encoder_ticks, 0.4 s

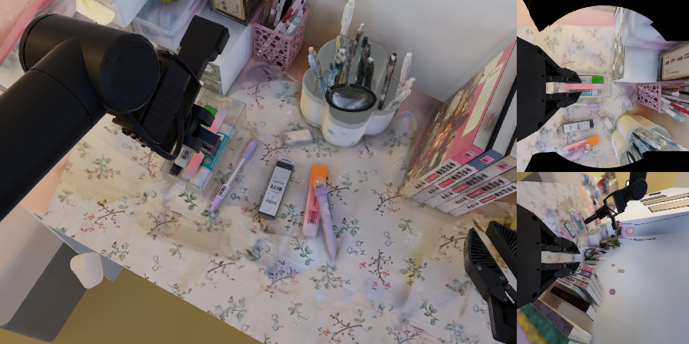R joints 75 -42 -1 -146 -15 -14 -30, 269 -237 221, 97 10 -24, 11 -99 3, 21. L joints -76 19 -85 -65 94 66 20, 534 58 60, 20 -16 -97, -61 -79 0, 22. Camera 155 55 833, 37 -9 -92, -22 -97 0
2905,1567,2039,387,1875,1888,1707,21,1183,2261,1079,1309,3119,2799,2281,22

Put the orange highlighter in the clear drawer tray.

2905,1567,2039,387,1875,1888,1707,22,1210,2288,1129,1231,3253,2808,2467,22
